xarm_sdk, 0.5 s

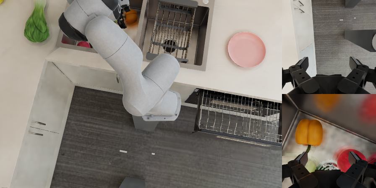R 228 -713 104, -26 -6 -97, -40 92 5, 85. L 334 242 534, 1 -1 -100, -100 2 -1, 85. Camera -6 -7 1498, 4 -21 -98, -98 -18 0
right.set_servo_cartesian([228.3, -712.7, 104.2, 176.9, -14.9, -155.8])
right.set_gripper_position(847)
left.set_servo_cartesian([333.8, 242.3, 534.5, -179.7, -0.8, -91.0])
left.set_gripper_position(849)

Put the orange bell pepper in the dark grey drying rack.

right.set_servo_cartesian([213.0, -769.5, 84.3, 182.9, -18.5, -159.4])
right.set_gripper_position(850)
